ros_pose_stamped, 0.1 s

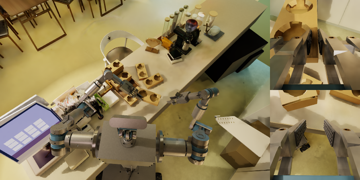R 418 -299 229, 27 42 -87, 83 -55 -1, 38. L 429 -67 202, -24 -76 -60, -95 31 0, 12. Camera -162 -34 1406, 48 2 -87, 7 -100 2
right_pose: {position: {x: 0.4179, y: -0.2987, z: 0.2292}, orientation: {x: -0.852, y: -0.457, z: -0.224, w: 0.124}}
right_gripper: {position: 0.0383}
left_pose: {position: {x: 0.4287, y: -0.0667, z: 0.2017}, orientation: {x: 0.526, y: -0.724, z: 0.264, w: 0.361}}
left_gripper: {position: 0.0121}

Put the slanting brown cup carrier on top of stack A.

right_gripper: {position: 0.0402}
left_pose: {position: {x: 0.4480, y: -0.0764, z: 0.1905}, orientation: {x: 0.563, y: -0.701, z: 0.265, w: 0.348}}
left_gripper: {position: 0.0073}
